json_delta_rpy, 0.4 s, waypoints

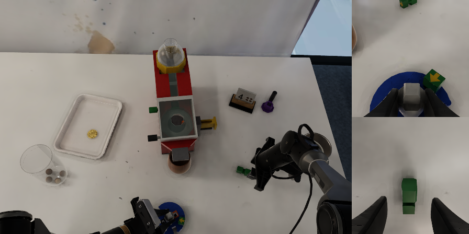R 279 -265 53, 6 21 -97, -94 35 1, 43. L 131 -1 53, 43 -73 -54, -86 -51 0, 26. Camera -5 -18 854, 50 0 -86, 2 -100 1

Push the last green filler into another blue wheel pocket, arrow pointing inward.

{"right": {"position": {"x": 2.8, "y": 9.0, "z": -36.0}, "rotation": {"roll": -1.1, "pitch": 0.1, "yaw": -0.2}, "grip": 0.44}, "left": {"position": {"x": -0.2, "y": 0.2, "z": 0.0}, "rotation": {"roll": 0.0, "pitch": -0.1, "yaw": -0.1}, "grip": 0.16}}
